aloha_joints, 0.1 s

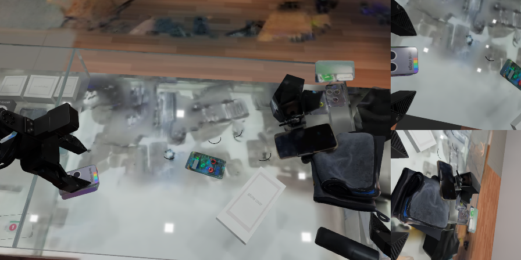R joints 22 -9 -30 -154 9 67 52, 372 -344 177, 79 18 -58, 25 -97 3, 103. L joints -53 72 -61 -106 25 40 -55, 449 308 88, 13 -38 -92, -95 -32 0, 83. Camera 164 27 804, 49 3 -87, 7 -100 0
[-0.924, 1.251, -1.063, -1.845, 0.440, 0.697, -0.961, 0.80, 0.388, -0.149, -0.531, -2.686, 0.164, 1.178, 0.905, 1.00]

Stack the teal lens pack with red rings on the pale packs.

[-0.986, 1.093, -1.110, -1.823, 0.342, 0.721, -1.029, 0.81, 0.388, -0.149, -0.531, -2.686, 0.164, 1.178, 0.905, 1.00]
